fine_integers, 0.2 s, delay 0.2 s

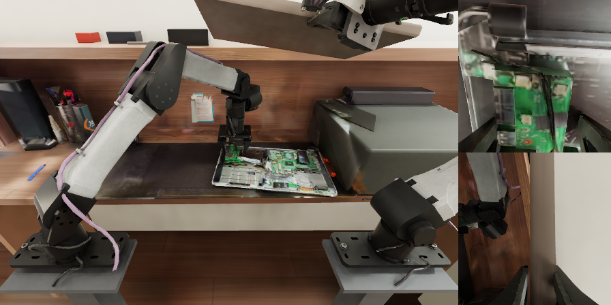R 141 -135 420, 88 44 -18, 29 -18 94, 17. L 371 -17 24, 8 0 -100, -6 -100 -1, 56. Camera -249 2 417, 84 0 -54, 0 -100 0
14079,-13547,42003,13444,16016,16015,1681,37093,-1739,2356,-31350,961,-1259,5626

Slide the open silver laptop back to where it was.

14081,-13555,42009,13444,16013,16014,0,36301,4317,2072,-30737,1093,-930,4506
